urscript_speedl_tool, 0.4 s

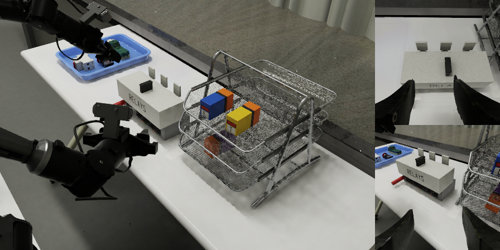R -121 512 647, 20 31 93, 98 -1 -21, 53. L -202 461 919, 57 69 44, 63 -3 -78, 47. Camera 704, 0 61 79, 100 -1 0

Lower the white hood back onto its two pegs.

speedl(in_tool([0.000, 0.000, 0.000, 0.00, 0.00, 0.00]), a=5) # right
rq_move(117) # right
speedl(in_tool([0.002, -0.001, -0.003, -0.01, 0.00, -0.01]), a=5) # left
rq_move(133) # left
